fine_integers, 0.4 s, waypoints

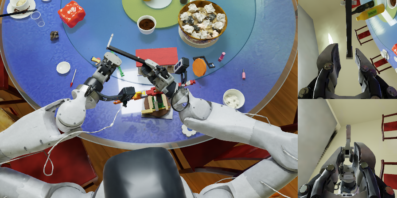R 474 -3 410, 69 69 24, -4 37 -93, 17. L 462 104 455, 88 -44 -18, -1 36 -93, 26. Camera 58 -22 1139, 36 1 -93, 1 -100 -1
47388,-259,41007,-11472,6853,-4194,1696,46238,10391,45489,-7412,17751,-12098,2569

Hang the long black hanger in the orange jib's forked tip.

47386,-258,41018,-11469,6851,-4194,0,44571,11164,45863,-7421,17764,-12083,2644
